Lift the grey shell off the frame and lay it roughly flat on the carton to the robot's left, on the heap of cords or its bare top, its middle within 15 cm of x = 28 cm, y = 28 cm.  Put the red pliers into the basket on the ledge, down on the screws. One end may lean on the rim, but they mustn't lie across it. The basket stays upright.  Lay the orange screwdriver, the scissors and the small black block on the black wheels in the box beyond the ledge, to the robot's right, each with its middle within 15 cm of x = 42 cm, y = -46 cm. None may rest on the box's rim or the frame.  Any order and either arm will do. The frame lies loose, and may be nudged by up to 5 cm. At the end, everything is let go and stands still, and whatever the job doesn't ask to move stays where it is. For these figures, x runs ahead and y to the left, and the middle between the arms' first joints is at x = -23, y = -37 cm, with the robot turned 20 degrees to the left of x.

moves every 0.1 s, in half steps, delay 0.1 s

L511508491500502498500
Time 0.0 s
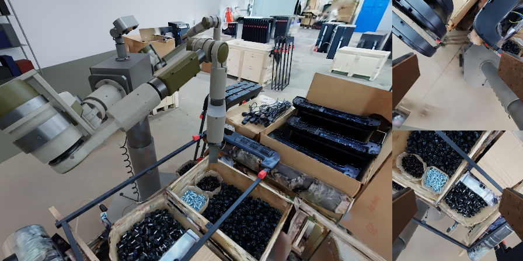C535 R512605367500600499489499401084 L530605555499600500488500401084

R499500492 L542532467496508496500
R499500492 L579566438493516493500
R500500496 L604600409493522489500
L618626386492530485500
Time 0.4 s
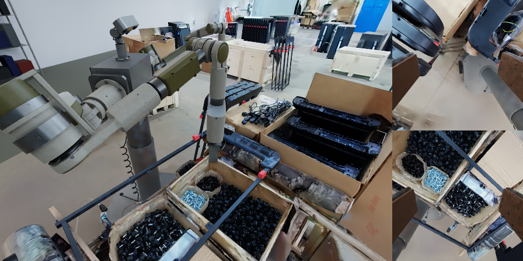C535 R511605367500600499489499401084 L546617543507600496476497403084

L613648366492538483500
L598666356492542481500
L575668350492544481500
L546660356492542483500
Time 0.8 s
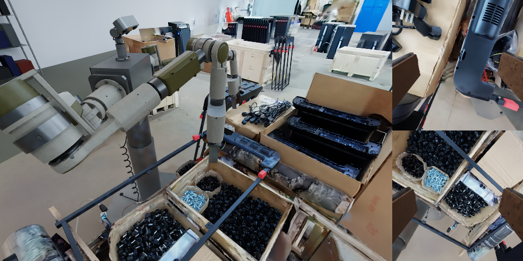C535 R512605367500600499489499401084 L566645516518597487450498413084

L521640369492538485500
L505608401495530489500
L497566442497516494500
L497526478
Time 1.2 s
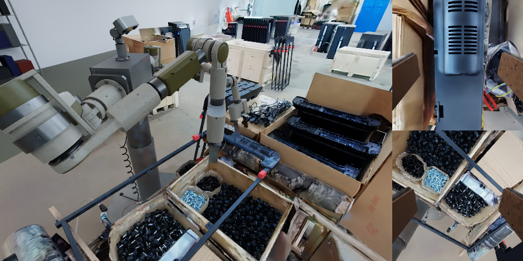C535 R512605367500600499489499401084 L571671489524594476428501430084

L500508498
L502504504
L502504504
L502504504
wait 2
L504512500
L506524497
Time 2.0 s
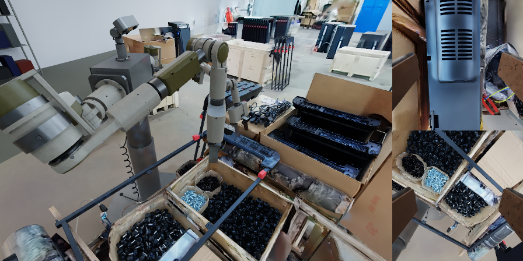C535 R512605367500600499489499401084 L572673489525594476428501430084

L507526495
L507526493
L504516496
L504516496
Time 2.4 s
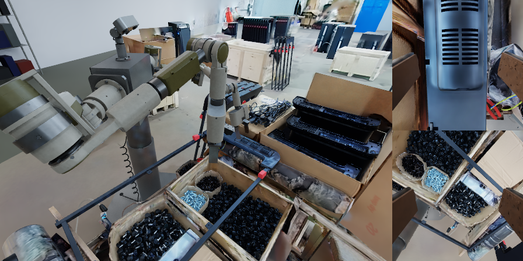C535 R512605367500600499489499401084 L573677488525594476429501430084

L506524495
L505528493
L505526493
L504516496
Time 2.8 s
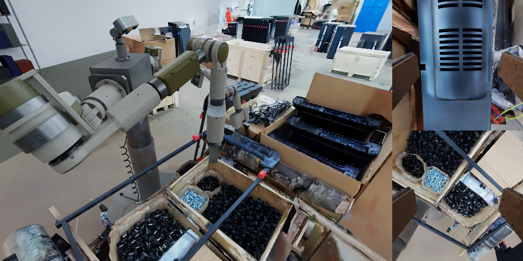C535 R512605367500600499489499401084 L574682487525594476429501430084

L502510498
L502508498
L500504500500498500460
L500502500500498500460
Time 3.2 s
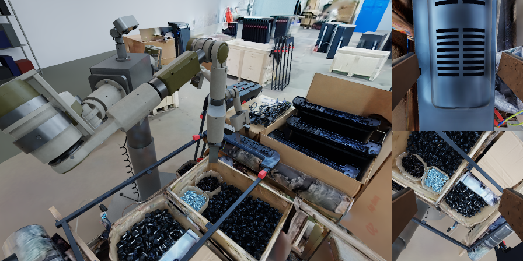C535 R512605367500600499489499401084 L575684486525594476429501430074

L500502500500500500460
L500500500498500500460
L500500500500500500460
L500502502500500500460
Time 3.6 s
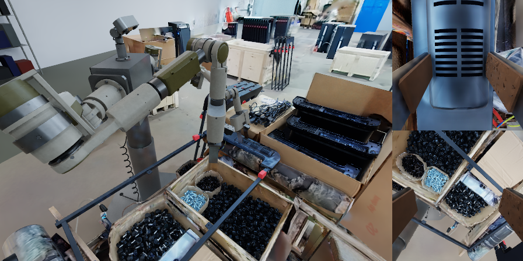C535 R512605367500600499489499401084 L575684486525594476429501430056

L500454498
L500406502
L504390500
L504390500
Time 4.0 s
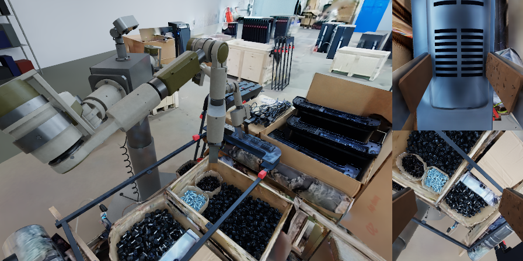C535 R512605367500600499489499401084 L574672486524594476429500430056

L503392506
L505390509
L506418519500486500490
L507442529500472500490
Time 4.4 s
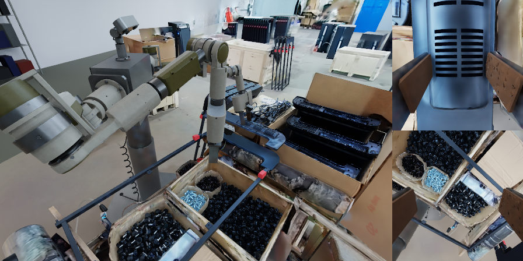C535 R512605367500600499489499401084 L575648489525594477432500426056

L506456536500468498490
L507464540500466498490
L507466545500466500490
L507468547500466500490
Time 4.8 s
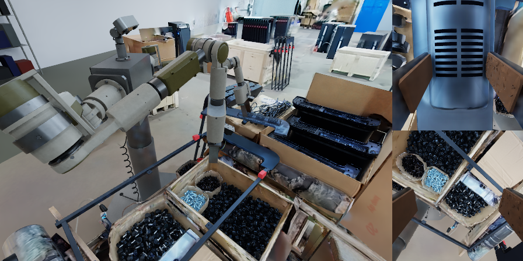C535 R512605367500600499489499401084 L576641496530594484451500413056

L507468545500464500490
L507468545500464500490
L509468545500466498490
L507470545500466498490
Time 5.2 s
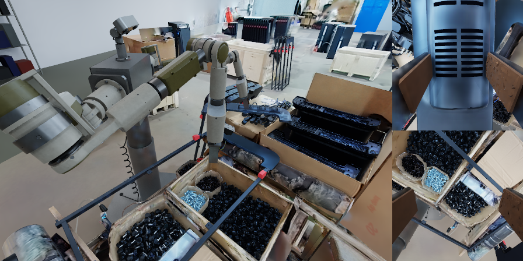C535 R512605367500600499489499401084 L577634506533594493477500403056

L507468545500464500490
L507468545500464500490
L508466549500464500490
L508464553500466500490
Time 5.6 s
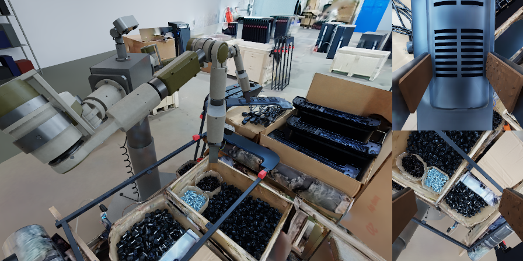C535 R512605367500600499489499401084 L579627518534594504509501400056

L508462555500466500490
L508462555500464500490
L508462555498464498490
L508462555498464498490
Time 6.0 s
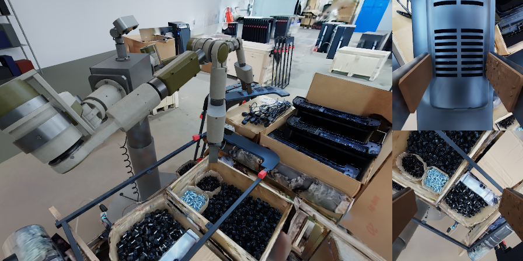C535 R512605367500600499489499401084 L580620529532594512533501405056

L509462557500464500490
L508462555500466500490
L508462553500466500490
L508462555500464500490
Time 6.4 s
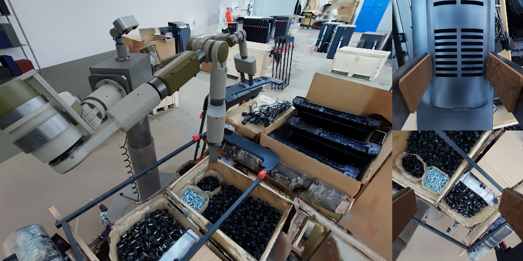C535 R512605367500600499489499401084 L582611542528594520558500418056

L505478530500480500490
L501494506
hold
hold
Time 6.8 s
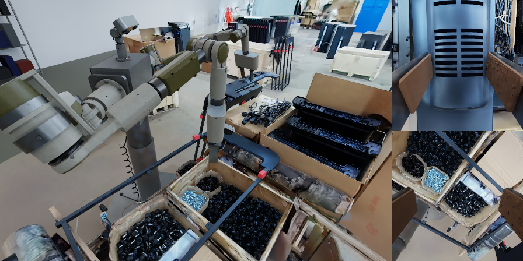C535 R512605367500600499489499401084 L583607548525594524568501426056

hold
L523532505498500500490
L574608528494500501490
L612696564494498501490
L610750602
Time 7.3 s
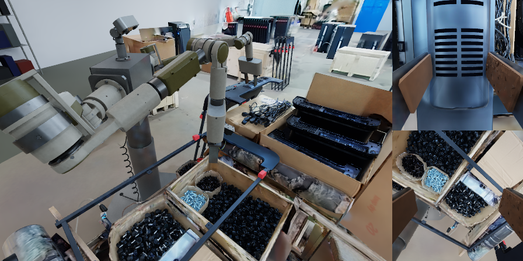C535 R512605367500600499489499401084 L594623551526594521567498426056

L578744616504500502490
L534670589508500503490
L506572538
L501514506
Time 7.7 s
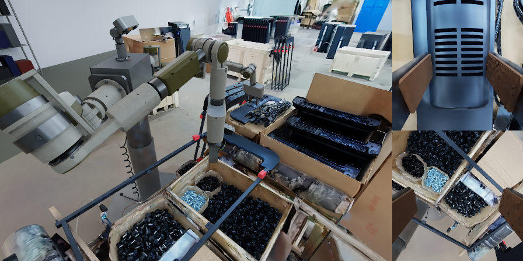C535 R512605367500600499489499401084 L609663571525594524567500426056

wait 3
L500502500
hold
L500504500
L500506500
L500506500
L500506500
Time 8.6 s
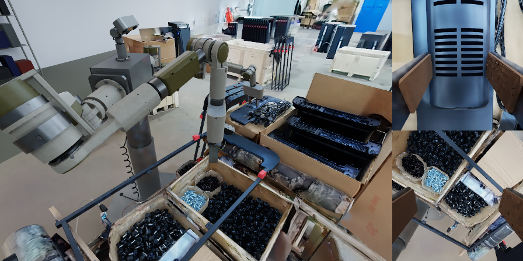C535 R512605367500600499489499401084 L609665571525594524567501426056

L500506500
L500504500
L500504500
L500506500
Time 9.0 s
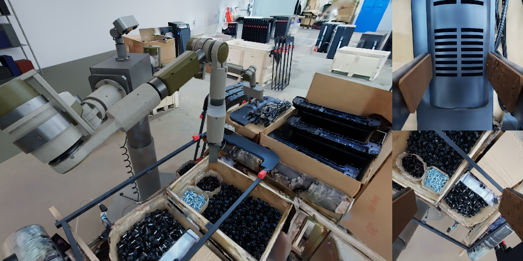C535 R512605367500600499489499401084 L609666571525594524567501426056

L500506500
L500504500
L500506500
L500500500
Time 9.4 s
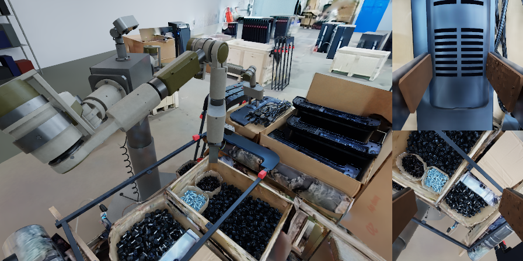C535 R512605367500600499489499401084 L609666571525594524567501426056

L500500500
hold
hold
L500500500500500500523
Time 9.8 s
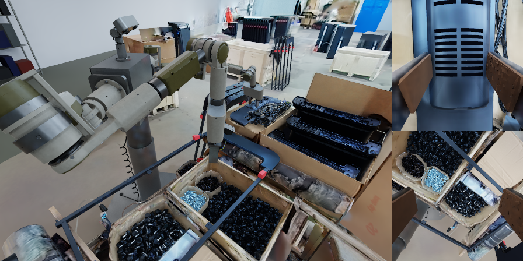C535 R512605367500600499489499401084 L609666572525594524567501426056

L500500500500500500523
L500502500500500500515
hold
hold
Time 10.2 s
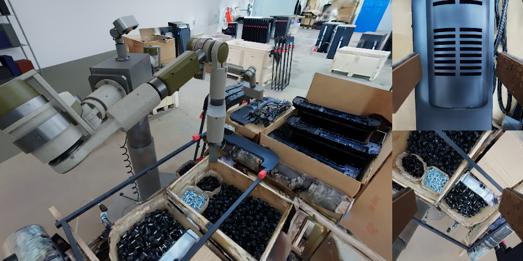C535 R512605367500600499489499401084 L609667571525594524567501426078

hold
L498460498
L496420496
L484420484500516500495
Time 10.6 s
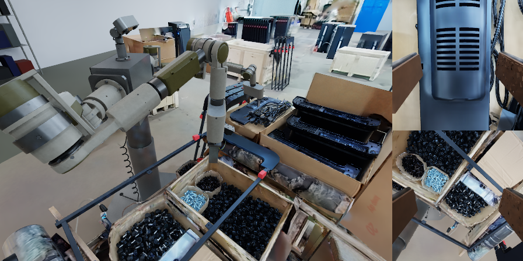C535 R512605367500600499489499401084 L608661571525594524567501426078

L470432469500530500495
L464438464500532498493
L462438464500530498494
L460440464500530500492
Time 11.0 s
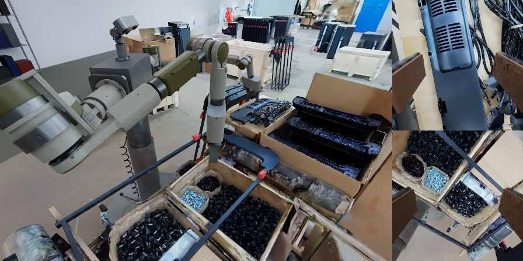C535 R512605367500600499489499401084 L601645563530594518548501412071

L461440462500532500494
L461440462500532500492
L462438464500530498493
L462438464500530498492
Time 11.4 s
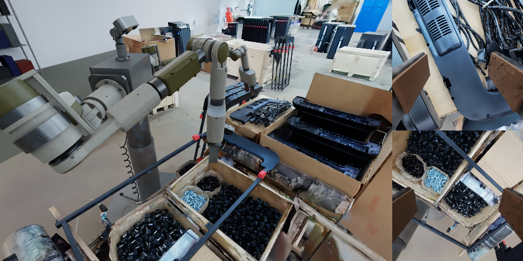C535 R512605367500600499489499401084 L593634556533594511528501404062

L462438466500532500494
L480466480500518500500
L496492496
hold
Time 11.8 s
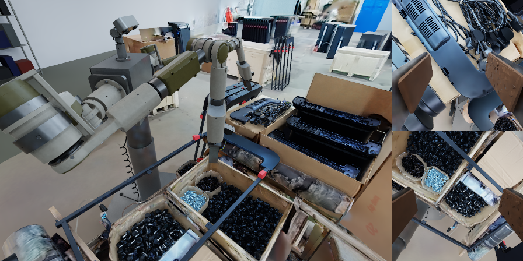C535 R512605367500600499489499401084 L587624550534594505511501401057

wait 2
L489520477502506504500
L454574419510526517500
L400636352518552530500
L343678305521570540500
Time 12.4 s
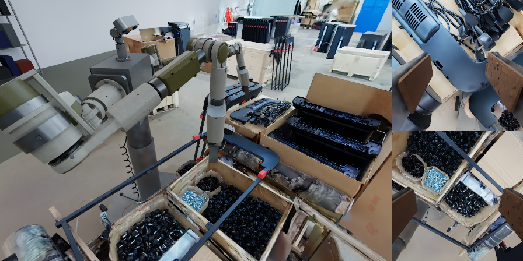C535 R512605367500600499489499401084 L577640534524597507491509401057

L291688293519582546500
L367606378509548527500
L353590392505546526500
L292608369508566535500
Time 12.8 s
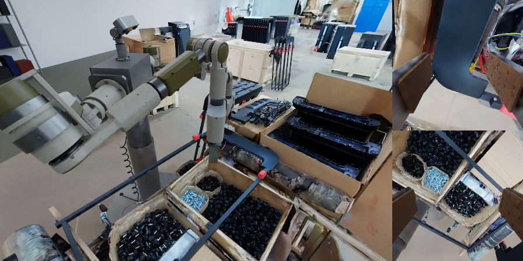C535 R512605367500600499489499401084 L546666505505599510450511414057

L289592379504562534500
L365548427500538520500
L447518474501514508500
L489504493
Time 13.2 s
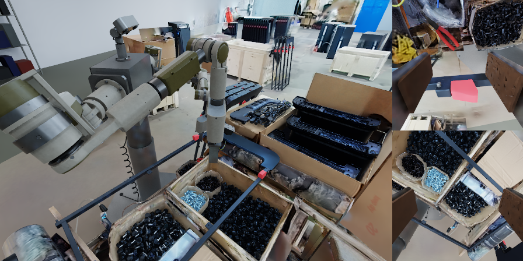C535 R512605367500600499489499401084 L512681486490599514422501437057

hold
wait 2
L488498503502502500500
L459496513507504495500
L428492520515504488500
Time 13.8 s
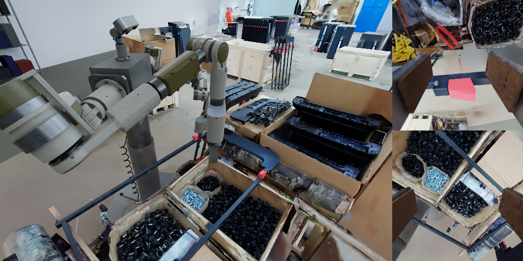C535 R512605367500600499489499401084 L510681487491598516422503438057

L408484527516506482500
L403474531513510476500
L411466528509508475500
L426464525503506475500
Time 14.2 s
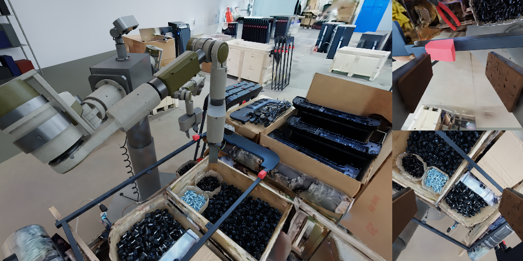C535 R512605367500600499489499401084 L491676493507596527422522442057

L446468518497504478500
L467478510496502486500
L488492503
hold
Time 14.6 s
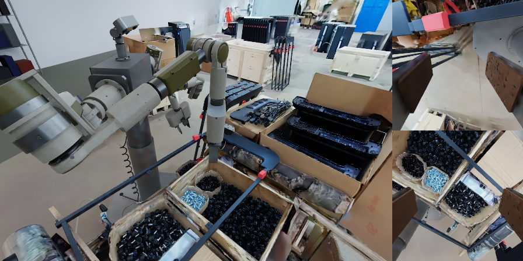C535 R512605367500600499489499401084 L482671497520594526424532443057

hold
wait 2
L500506500498498500500
L498526496494490503500
L493550495488480503500
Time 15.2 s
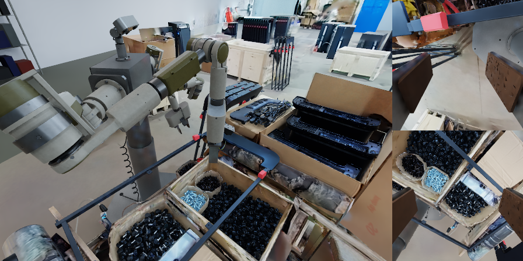C535 R512605367500600499489499401084 L481672496520595525425531441057

L490572499484472504500
L484590504482468504500
L477600513484464502500
L467606526488460503500
